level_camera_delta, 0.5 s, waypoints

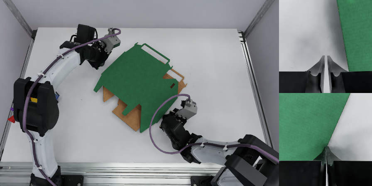R 116 833 270, -6 55 83, 88 43 -22, 0. L -172 788 510, 38 82 43, 61 13 -78, 0. Camera 860, 0 91 42, 100 0 0

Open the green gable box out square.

R513507500502506498500 L497507500500498503500
